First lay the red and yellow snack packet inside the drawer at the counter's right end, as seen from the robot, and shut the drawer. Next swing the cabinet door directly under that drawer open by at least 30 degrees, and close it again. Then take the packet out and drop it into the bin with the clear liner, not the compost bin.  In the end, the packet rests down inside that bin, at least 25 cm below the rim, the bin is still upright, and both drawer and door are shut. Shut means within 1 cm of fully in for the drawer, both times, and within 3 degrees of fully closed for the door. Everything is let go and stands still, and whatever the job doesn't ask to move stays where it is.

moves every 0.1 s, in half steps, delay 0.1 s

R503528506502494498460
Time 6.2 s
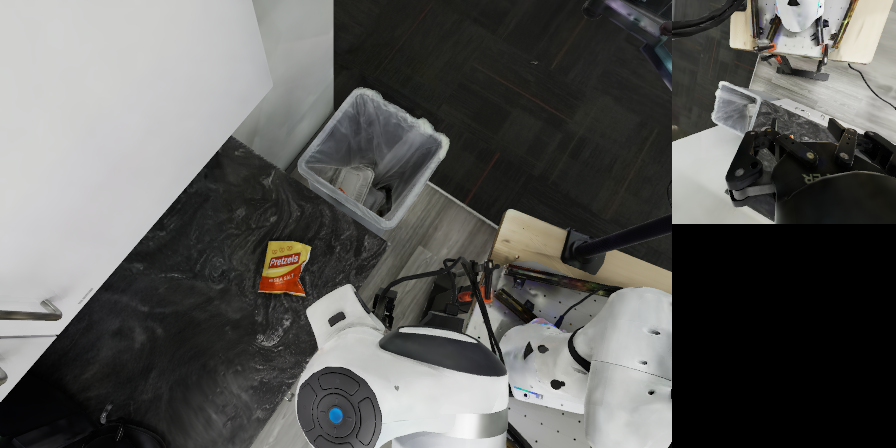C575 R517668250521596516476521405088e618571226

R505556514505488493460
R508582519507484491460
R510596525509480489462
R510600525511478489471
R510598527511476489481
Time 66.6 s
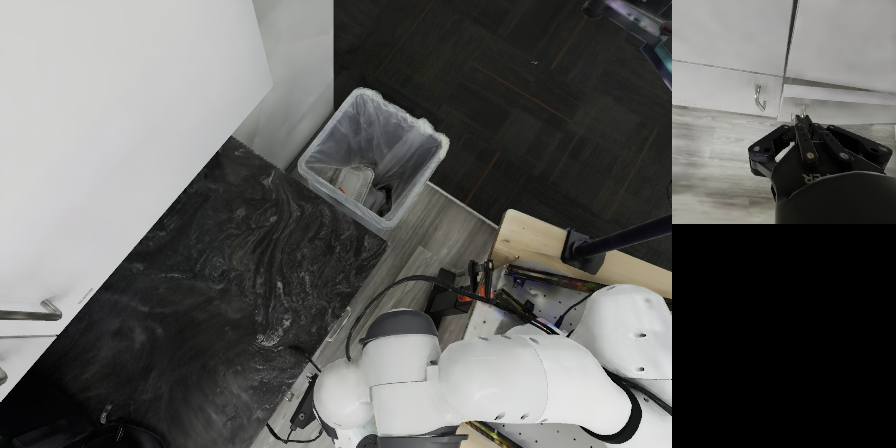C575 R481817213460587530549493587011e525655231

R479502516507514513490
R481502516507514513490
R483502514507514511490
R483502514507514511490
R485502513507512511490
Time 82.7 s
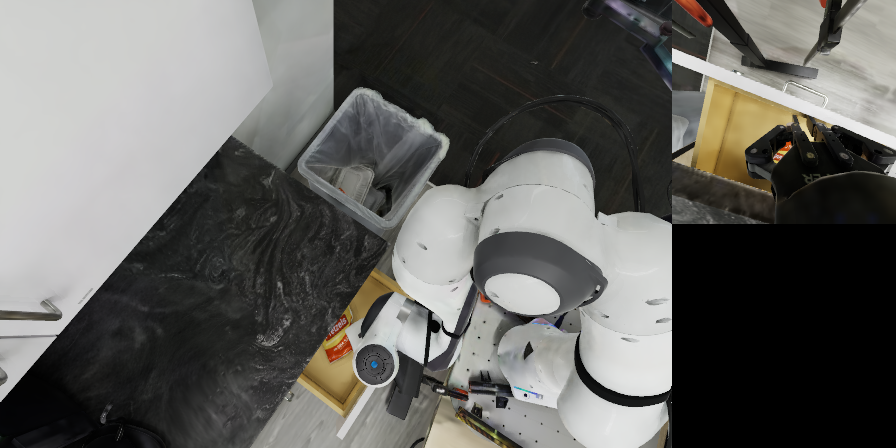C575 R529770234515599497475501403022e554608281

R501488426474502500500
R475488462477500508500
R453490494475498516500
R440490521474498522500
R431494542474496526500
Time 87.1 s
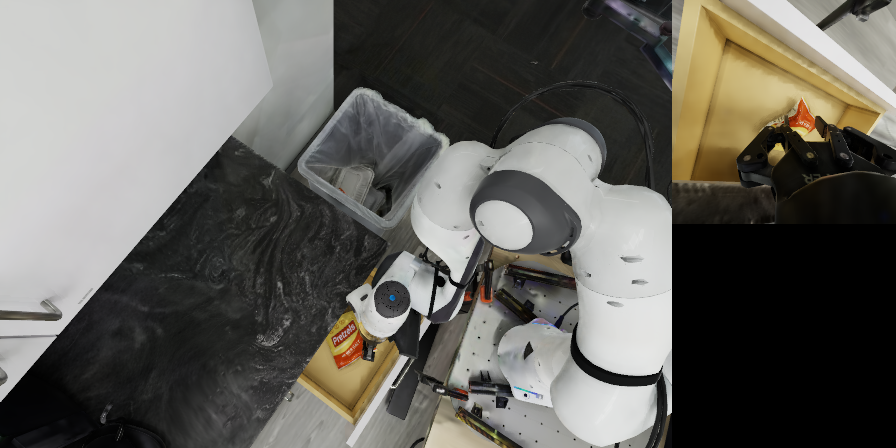C575 R520776241494597475480474406059e563621297

R492566481500504498517
R493564485502504500508
R493552487
R491546485
R489540487
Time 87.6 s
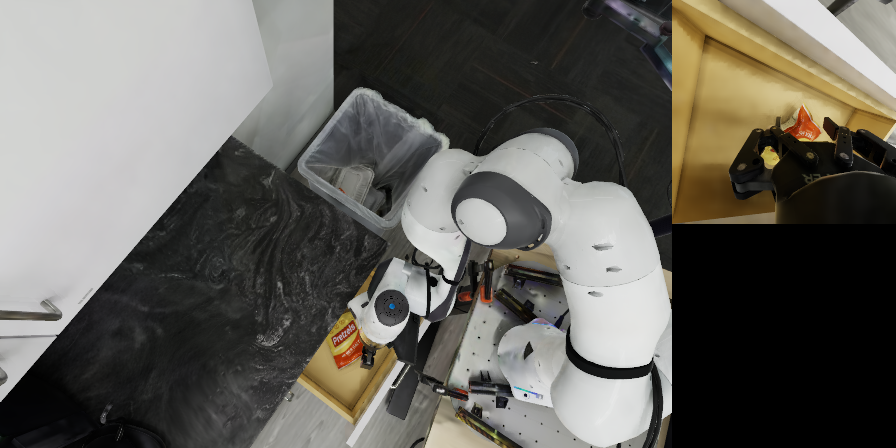C575 R520784239494597475478474406076e560630300

R489538489
R489536489
R491536489
R491536489
R491532491
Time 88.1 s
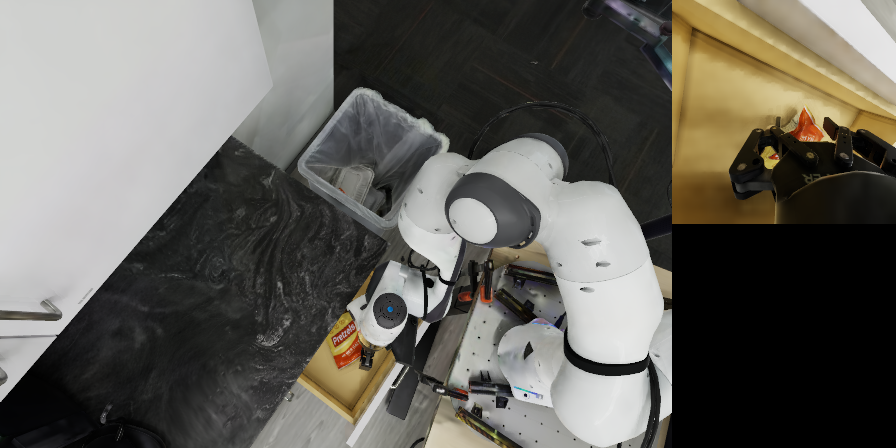C575 R520788238494597475478474406076e560635301

R493526491
R493520493
R493516493
R495514494
R495514494
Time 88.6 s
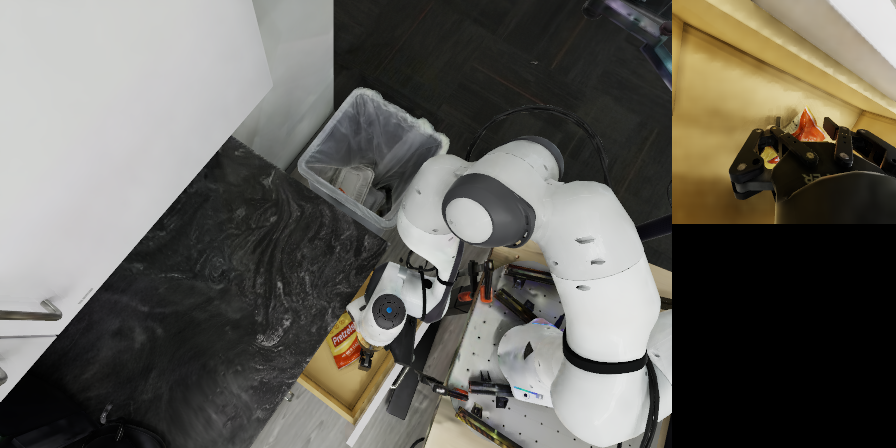C575 R519789237494597475478474406076e560637301

R497514494
R497510494
R498506496
hold
hold
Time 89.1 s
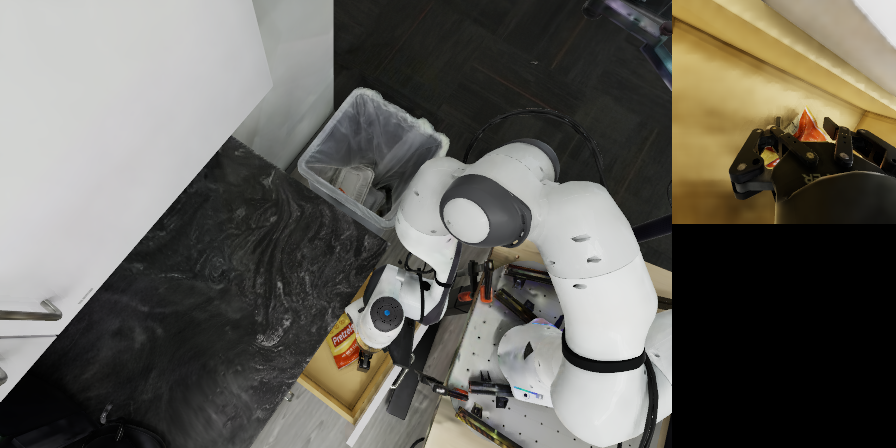C575 R519791236494597475477474406076e559639301

hold
hold
hold
R502500502500498498460
R502504502500500498460
R502504502500500498460
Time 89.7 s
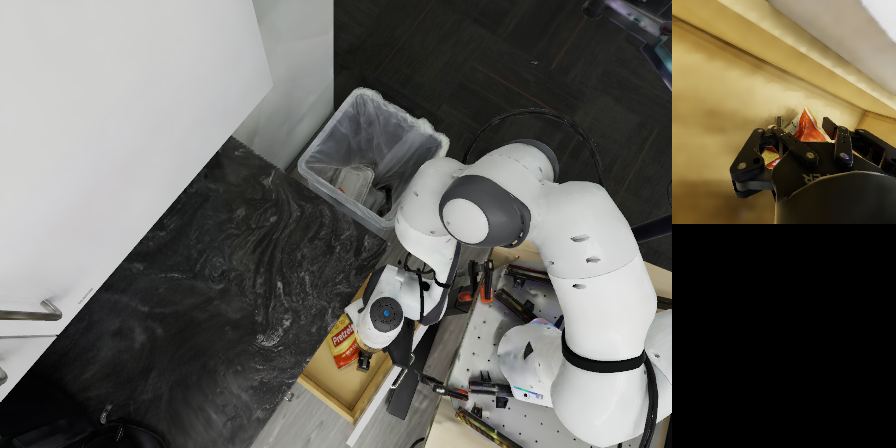C575 R518791236494597475478474406069e559639301

R504504502500500498460
R506500501500500498460
R508500499498500498460
R508500501498500498460
R508500501498500498460
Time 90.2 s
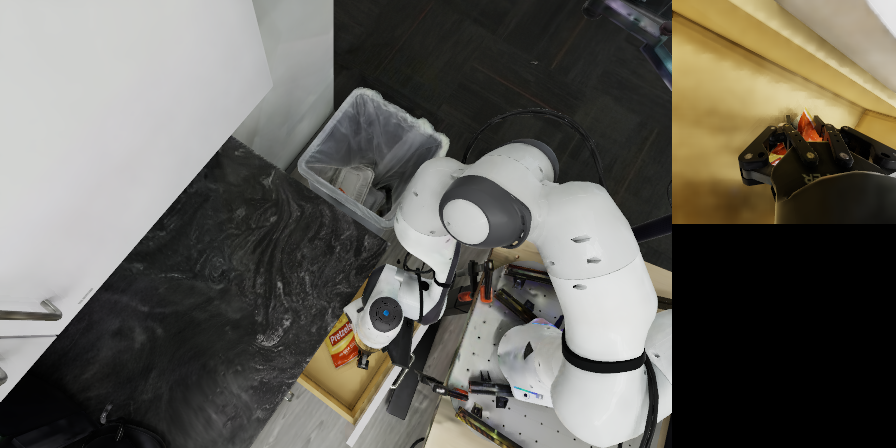C575 R518791237493597475478474406044e559639301

R508500501498500498460
R508500501
R508500501
R508500501
R508500501
R508500501
R506500501
R506500501
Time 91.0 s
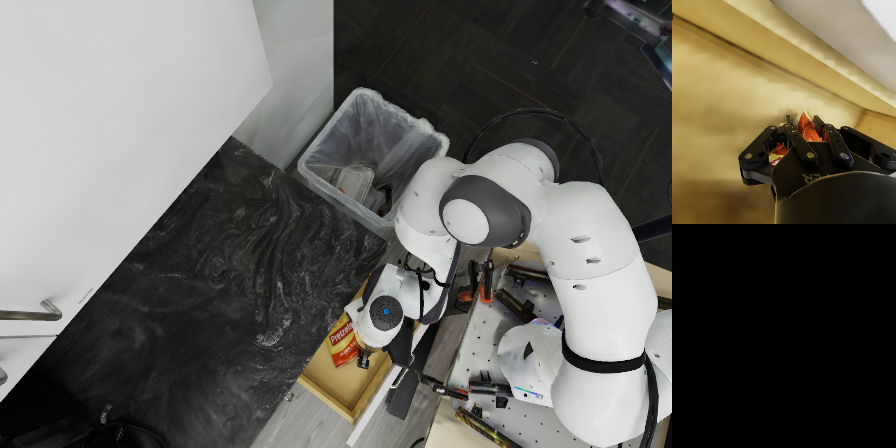C575 R518791237494596474477474406044e559639301

R506502501
R504502500
R504502500
hold
hold
